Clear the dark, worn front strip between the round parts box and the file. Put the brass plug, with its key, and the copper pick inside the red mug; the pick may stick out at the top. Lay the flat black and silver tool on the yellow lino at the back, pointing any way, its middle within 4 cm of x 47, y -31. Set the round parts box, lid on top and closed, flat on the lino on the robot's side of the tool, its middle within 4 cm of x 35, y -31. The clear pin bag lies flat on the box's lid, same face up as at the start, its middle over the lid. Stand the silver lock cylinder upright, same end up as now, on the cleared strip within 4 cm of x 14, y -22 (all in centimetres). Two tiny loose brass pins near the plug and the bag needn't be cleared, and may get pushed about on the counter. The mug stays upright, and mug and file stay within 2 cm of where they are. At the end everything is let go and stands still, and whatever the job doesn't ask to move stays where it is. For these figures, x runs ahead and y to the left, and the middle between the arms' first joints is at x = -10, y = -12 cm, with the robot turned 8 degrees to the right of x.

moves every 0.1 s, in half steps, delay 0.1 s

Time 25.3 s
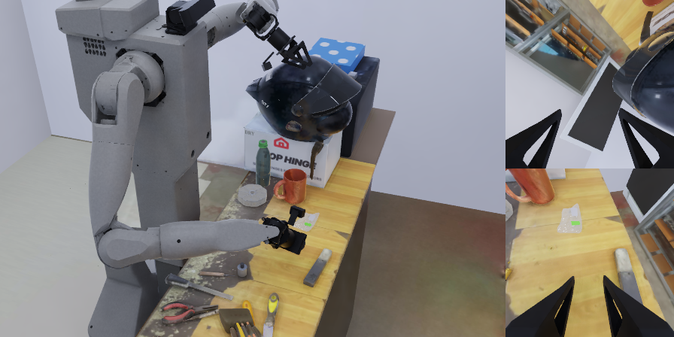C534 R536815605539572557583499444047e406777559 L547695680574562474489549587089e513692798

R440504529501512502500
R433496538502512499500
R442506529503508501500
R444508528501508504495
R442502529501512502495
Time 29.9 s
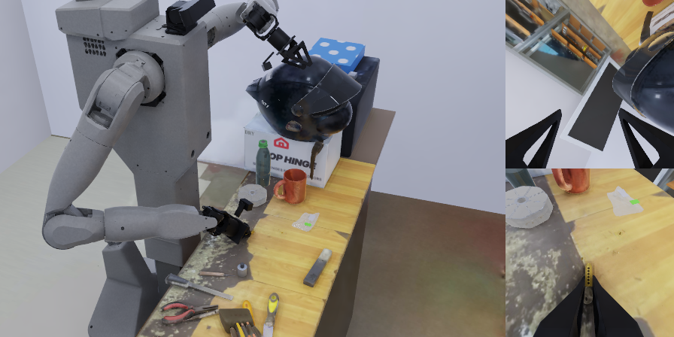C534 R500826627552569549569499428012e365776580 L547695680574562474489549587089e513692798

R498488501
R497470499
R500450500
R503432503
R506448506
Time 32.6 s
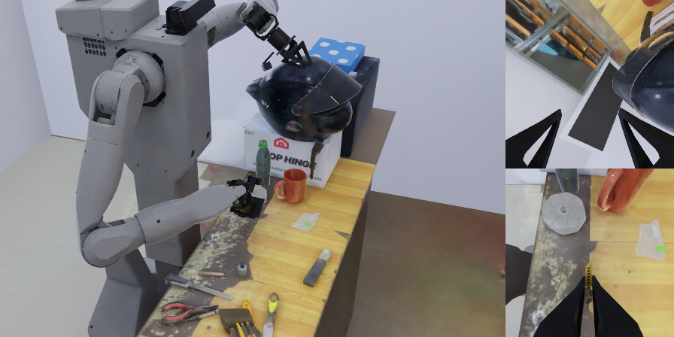C534 R505812639518583553596498471012e400777560 L547695680574562474489549587089e513692798

R548472534477450495490e638492483
R549470536477448495490e641490491
R549470538478448493490e640486495
R551470537478448491490e637482498
R551470537478448491490e636476501
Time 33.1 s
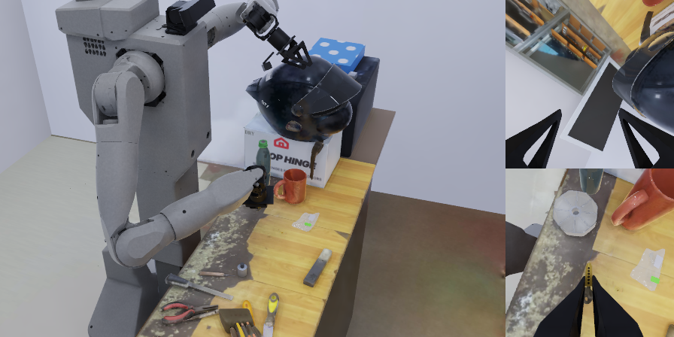C534 R510809646503589546600495503012e422775557 L547695680574562474489549587089e513692798

R551470537479448488490e632470502
R549470538481450488490e628466503
R549470536480450486490e623462505
R548472534482452485490e615458508
R547470537484454484490e608458511
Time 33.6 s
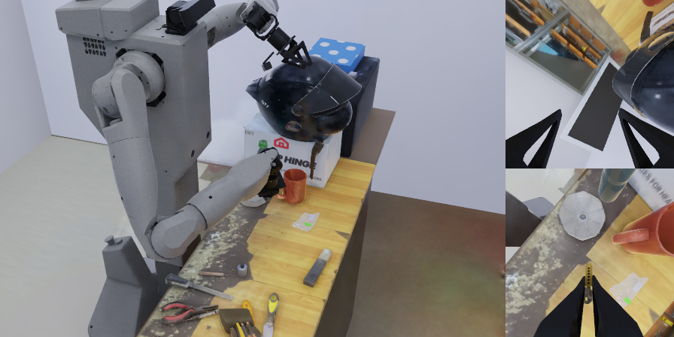C534 R517805653494594533592492539012e445769558 L547695680574562474489549586089e513692798

R546472535486456484490e600456512
R544472533488460485490
R538474531490464484490
R535478532492464484490
R527484533493462487490e571452509
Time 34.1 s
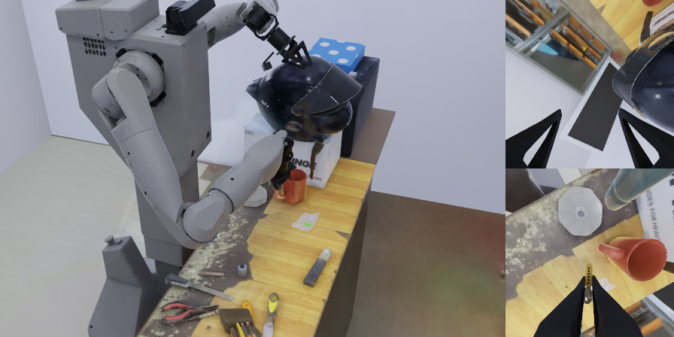C534 R525800661497598521570487570012e465760561 L547695680574562474489549586089e513692798

R528482532493464487490e574444506
R538474529494462483490e572442506
R549466530495464480490
R537474534496464482490
R527482535497464484490
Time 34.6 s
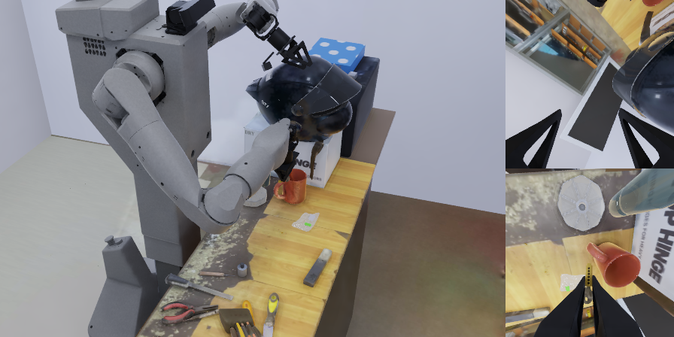C534 R532795668502599516541485590012e479750563 L547695680574562474489549586089e513692798

R521486535499464485490e545460514
R527482533499464485490e544454510
R537474527498464482490
R538474531502466482490
R528484532503466484490
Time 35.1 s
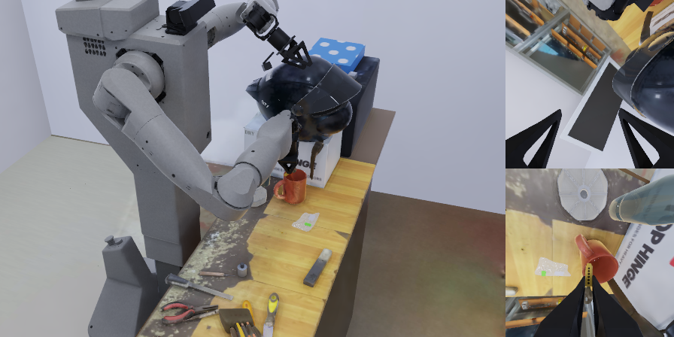C534 R537792675509598518508482598012e487744567 L547695680574562474489549587089e513692798

R523508528500472489490
R520526527501478491490
R514542523501490496490
R509552518
R502536512e486532520
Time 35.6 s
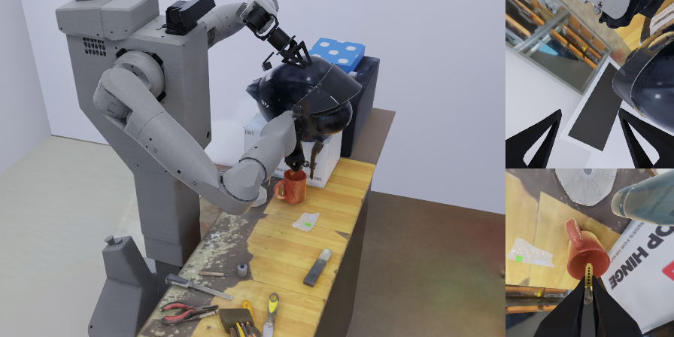C534 R542798680513597520492481598012e489743570 L547695680574562474489549587089e513692798

R500534511e483534519
R501536515
R505536513
R503520509
R503514509
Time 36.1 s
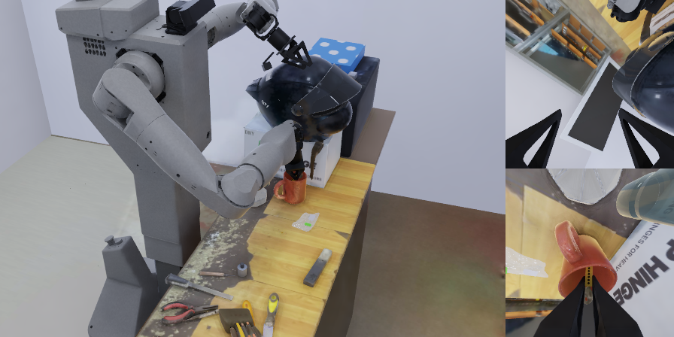C534 R542807682512597520492481598012e487749574 L547695680574562474489549587089e513692798

R503516509e490520514
R503518509e488524515
R495520510
R499518509
R503516508
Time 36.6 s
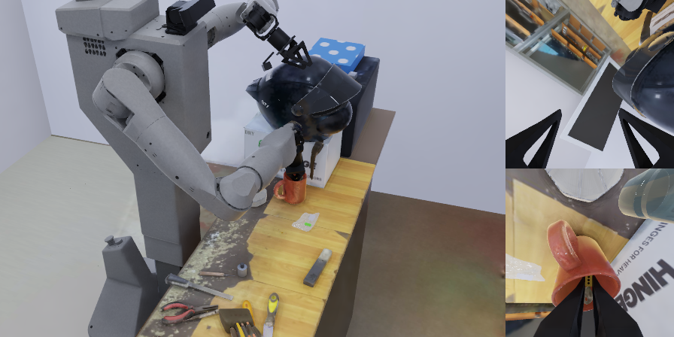C534 R542811683512597520492481598012e485752576 L547695680574562474489549587089e513692798

R505514507
R503508508500498500514
R500502506500498500508e494510508
R500500506501500497505e494510506
R498502505
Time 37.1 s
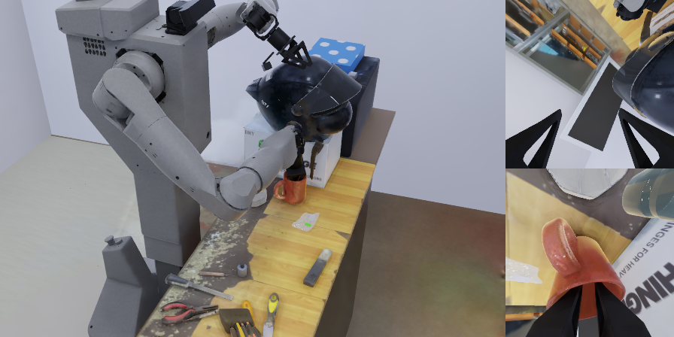C534 R543812683512597520491481598019e485753577 L547695680574562474489549587089e513692798

hold
hold
hold
hold
hold
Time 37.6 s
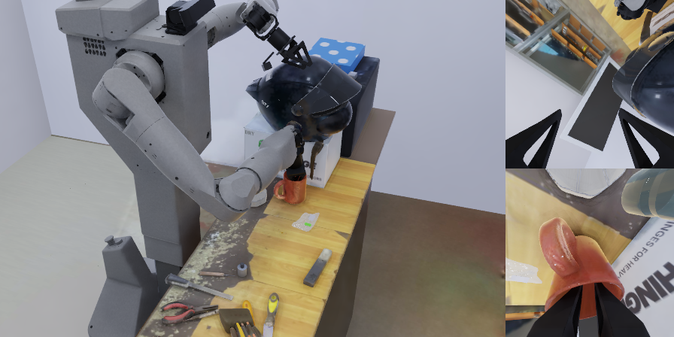C534 R543812683513597520491481598019e484753577 L547695680574562474489549587089e513692798

hold
R497478497
R495454491
R489434487499502503500
R498424475499506503500
R495444468499518504500
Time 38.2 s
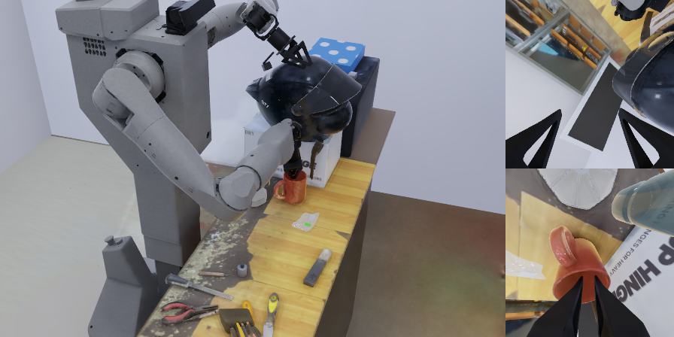C534 R540801683511597520493481598019e484752575 L547695680574562474489549587089e513692798

R485472465499526509500
R477496464496532514500
R471508466498534518500
R472508468502534516500
R475504466502534516500
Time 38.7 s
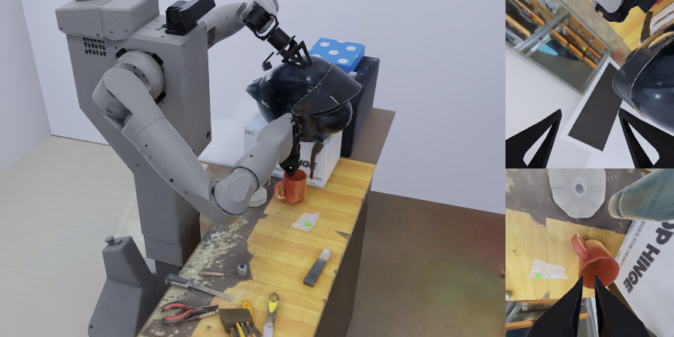C534 R535798675506598516522483596019e482752570 L547695680574562474489549587089e513692798

R475504464502536516500e487494469
R474506469503536516500e488490466
R478504467503534514500
R480500469503534516500
R474504475506536517505
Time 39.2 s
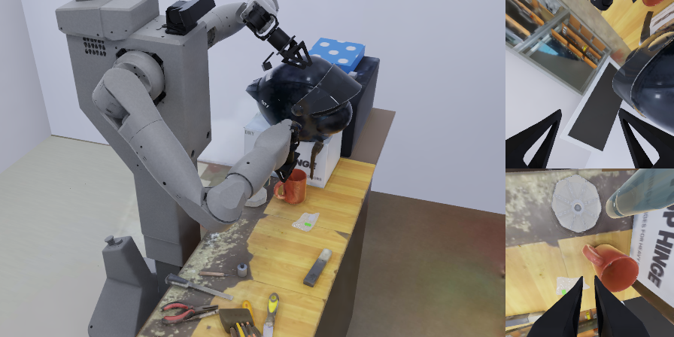C534 R530798667498598519554485583019e477753564 L547695680574562474489549587089e513692798

R467512478506536517505e472502469
R465514478508534516506e471500466
R472508476507534513500
R479504478508536512507
R471508485511534513505
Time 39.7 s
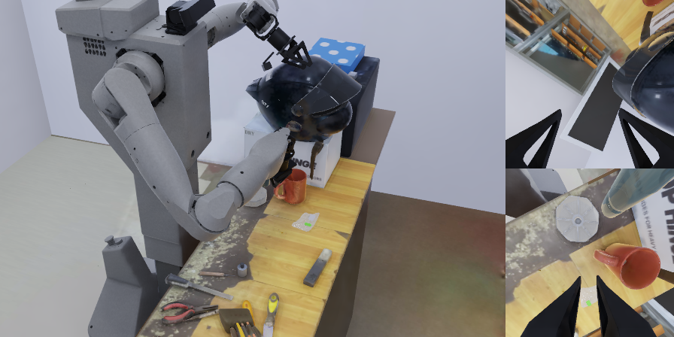C534 R524799663493596527579488561028e468756558 L547695680574562474489549587089e513692798

R464516489511534513508
R463516490513534512506
R463514492515536512509
R465514491513536512506e434526481
R461516492513534512510e430528487
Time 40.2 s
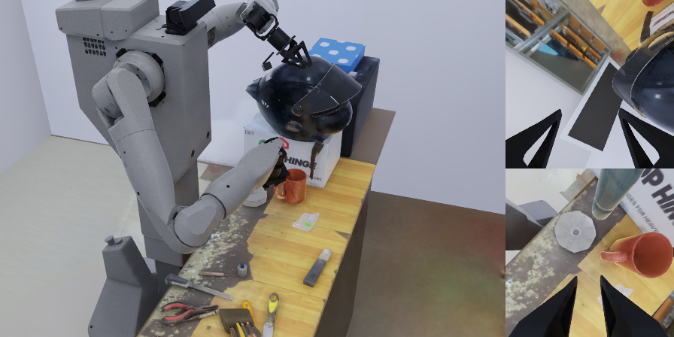C534 R516802661495591541596492528041e451764554 L547695680574562474489549587089e513692798

R465514496514534510508
R462516501515534507511
R455520503516534509508
R453520506518534509513
R456520507517534507509
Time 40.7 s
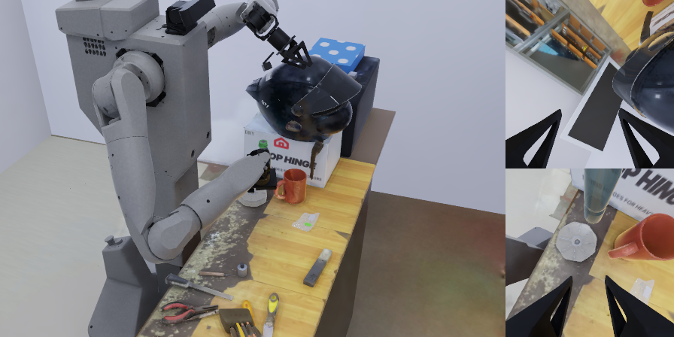C534 R510805662505585552600494500058e434771554 L547695680574562474489549587089e513692798

R455520510517536505514e382542531
R452520513518538504510e371542543
R449522518520542503514e355542553
R445524519522546503510e339538565
R445530524524548502514e332534576
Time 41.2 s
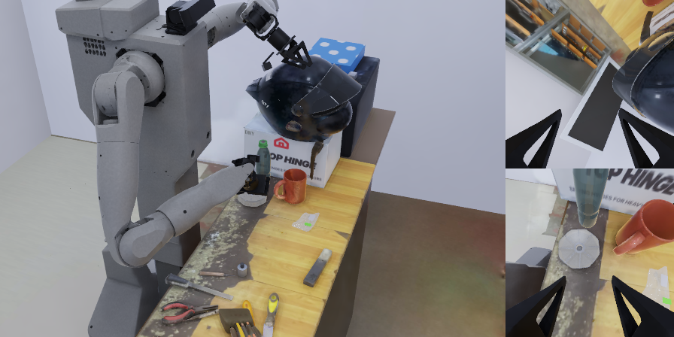C534 R504808663518579558597496476079e413778560 L547695680574562474489549586089e513692798

R445534524523548500509e332528583
R451530524522540501505e353522577
R462530524517532500500e382516569
R471530521513524502500e412512558
R479528520510514503500e442510546
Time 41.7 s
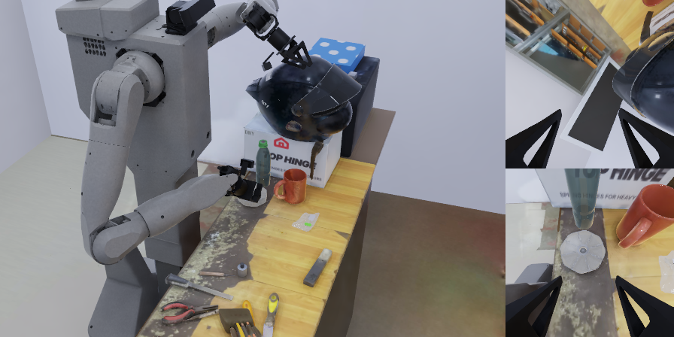C534 R499813665532573560590497456088e395781569 L547695680574562474489549586089e513692798

R485522518505504502500
R501514510
R510510503501504497500
R506512506
R504506505
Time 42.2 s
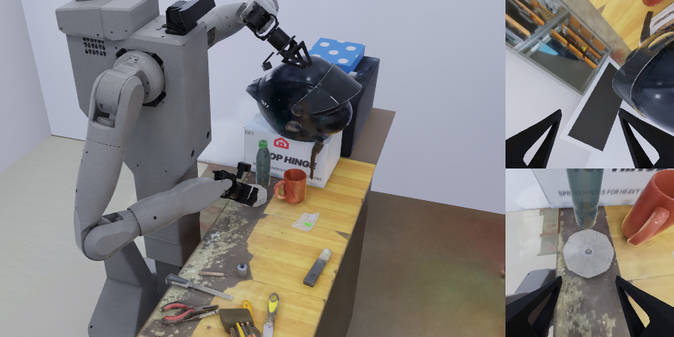C534 R497817668533572561588500453088e388783575 L547695680574562474489549586089e513692798

hold
Re495502510
Re495502510
hold
hold
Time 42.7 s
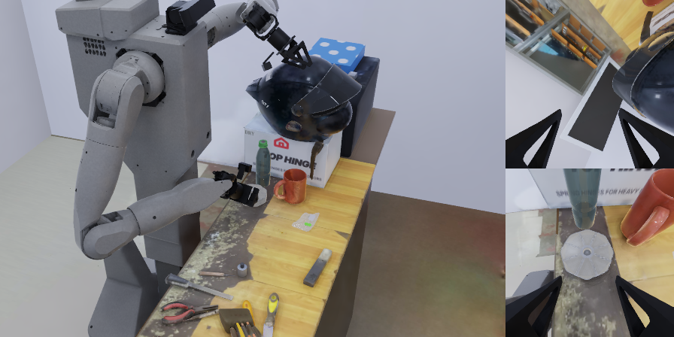C534 R497817668534572561588499452088e388783577 L547695680574562474489549586089e513692798

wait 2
R501518504
R501536508
R501544515500502500500
R500540519
R498522518
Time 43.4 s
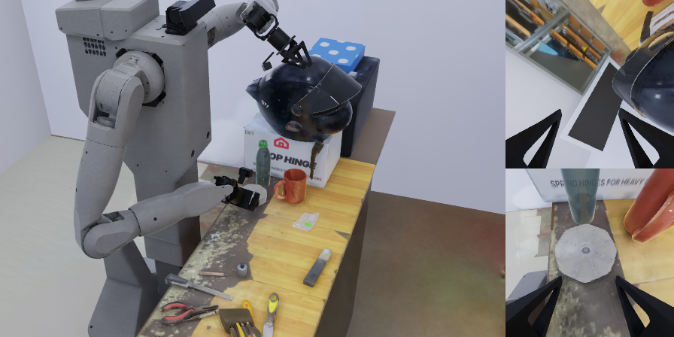C534 R498825670534571561588499452088e387784579 L547695680574562474489549586089e513692798

R504508518e499508528
R511504519e504510530
R509502518500502500493
R503502508500502500493
R500502500500502500486
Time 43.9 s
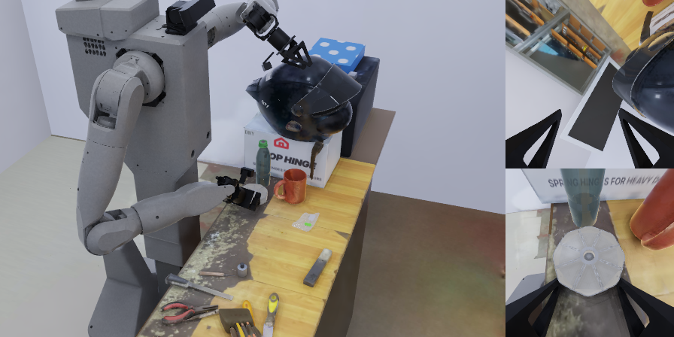C534 R499826674534571561587500451087e388786584 L547695680574562474489549586089e513692798

R500500500500500500493
R498500501500500500493
R500490500500500500493
R498480501
R500470500
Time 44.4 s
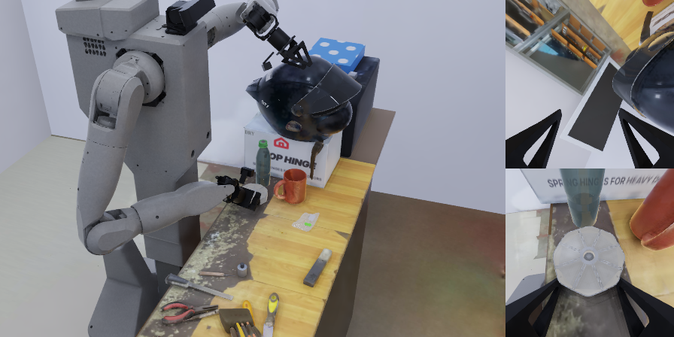C534 R499825674534572561587500451087e388786584 L547695680574562474489549586089e513692798

R500462500
R502476499
R502490499
R502496499
hold
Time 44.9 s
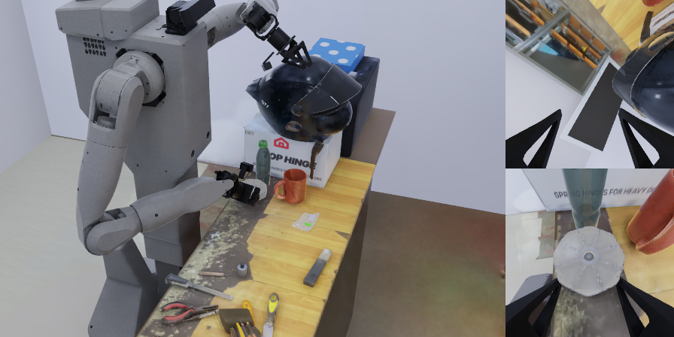C534 R499821674534571561587500451087e388785583 L547695680574562474489549586089e513692798

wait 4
R505500485
R509500471
R519500447500498500490
R525498432500496500490
R521500444
R521502444497498499490
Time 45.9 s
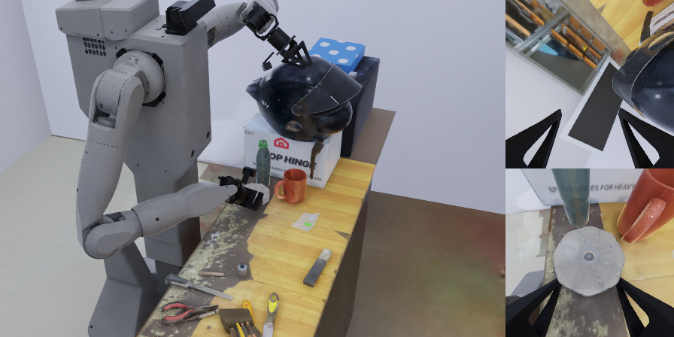C534 R503820662534572561588499453087e390783576 L547695680574562474489549586089e513692798

R517502441
R520502431500496500490e504488469
R517502447e502492482
R518504449
R514504449501496502490
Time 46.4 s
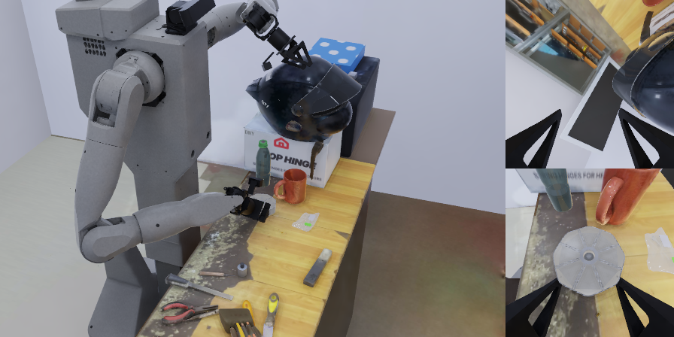C534 R507820649531572563590500456087e392780568 L547695680574562474489549586089e513692798

R521500433501494502490
R522500443
R524502443
R518502443502498499490
R518502436
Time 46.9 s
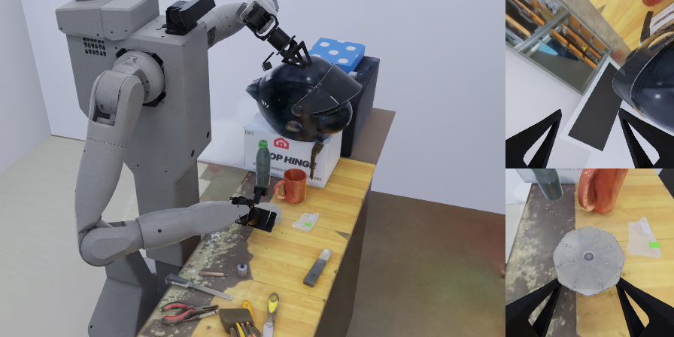C534 R511820637529571564591500459087e394777562 L547695680574562474489549586089e513692798

R514504450498498501490
R520500442
R523496439502496499490
R524500430
R521502446
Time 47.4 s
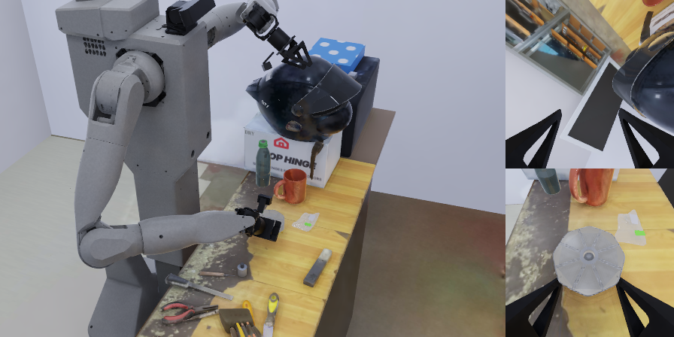C534 R515820622527571565592500461087e397774556 L547695680574562474489549586089e513692798

R519500447497498499490
R517498445
R525500432500496500490
R519500447
R521498444
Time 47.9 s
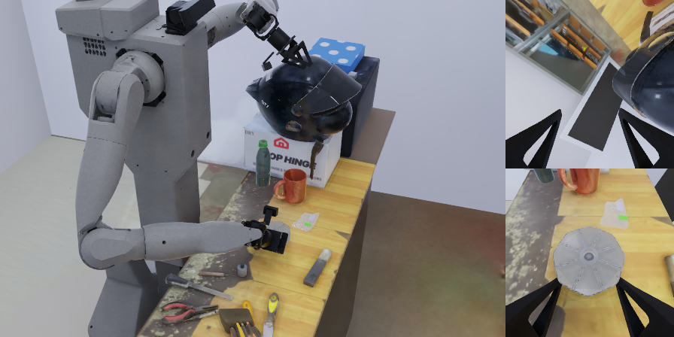C534 R520820607526572564593499464087e400771550 L547695680574562474489549586089e513692798

R520498442502498499490
R522502431
R522498448
R519498453500500500490
R514500461502496499490
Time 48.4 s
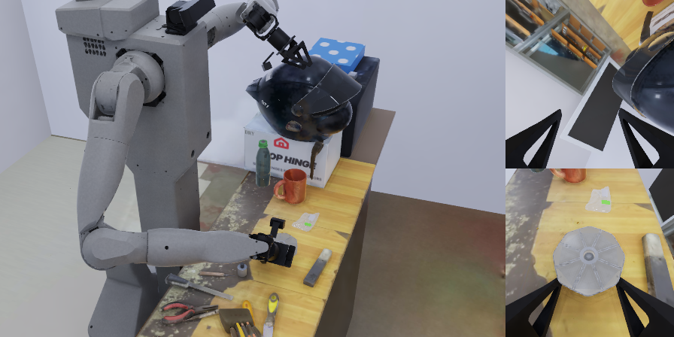C534 R524820595524572565594499465087e403769546 L547695680574562474489549586089e513692798

R515504459
R511502471
R508508480
R507514485
R505516490501500502490
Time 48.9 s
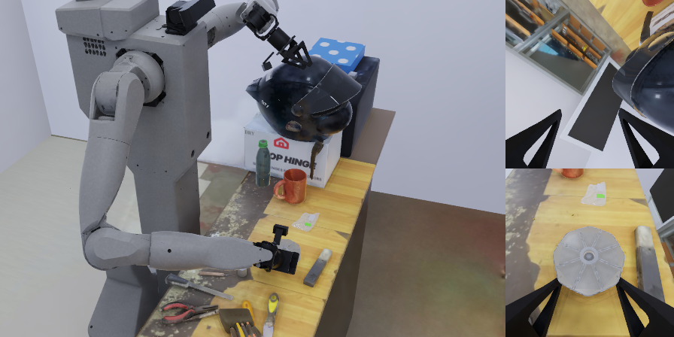C534 R526822589524572565594499466087e406768545 L547695680574562474489549586089e513692798

R504516492
R504510494
R504510501
R501514504
R502516506
